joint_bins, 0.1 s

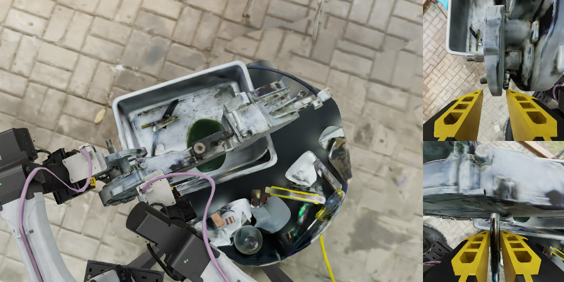R joints 65 109 105 -55 17 26, 241 157 223, 47 32 -82, 57 -82 1, 16. L joints 32 91 95 -92 24 88, 268 335 244, 23 -33 -91, -83 -55 -1, 36. Camera 241 48 1193, 14 2 -99, 15 -99 0

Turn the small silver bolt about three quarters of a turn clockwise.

128 128 128 128 128 128 19 128 128 128 128 128 128 98
